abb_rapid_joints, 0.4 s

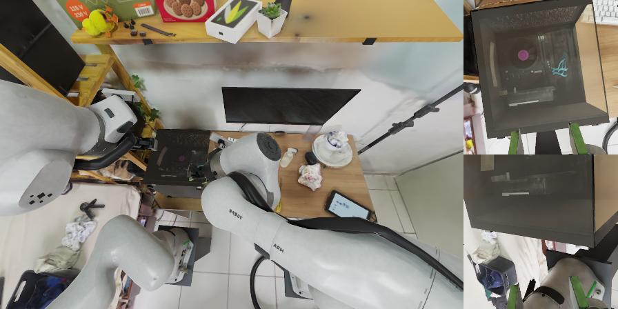R joints 43 -24 15 -146 51 147 22, 235 161 392, -1 62 -78, 1 -78 -62, 44. L joints -30 -69 13 -146 20 97 -21, 287 299 525, 35 0 -94, 0 -100 1, 44. Camera 66 3 971, 43 7 -90, 8 -100 -4
T_ROB_R: MoveAbsJ [43.5,-24.4,15.1,-145.9,50.7,146.8,22.3], vmax, fine, tool0;
T_ROB_R: g_MoveTo 43.9;
T_ROB_L: MoveAbsJ [-30.1,-68.7,12.8,-145.7,19.9,97.3,-21.5], vmax, fine, tool0;
T_ROB_L: g_MoveTo 43.7;

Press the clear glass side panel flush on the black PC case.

Stop;
